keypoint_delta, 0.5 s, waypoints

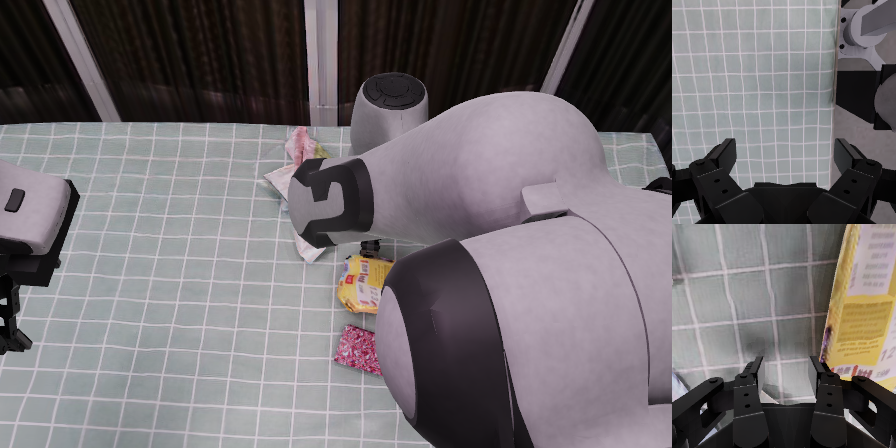R 52 850 472, -3 100 -1, -12 -1 -99, 40. L -308 597 256, -1 100 -5, -7 -5 -100, 85. Camera 887, 0 86 50, 100 0 0

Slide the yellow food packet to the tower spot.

R499510489507500507508502498
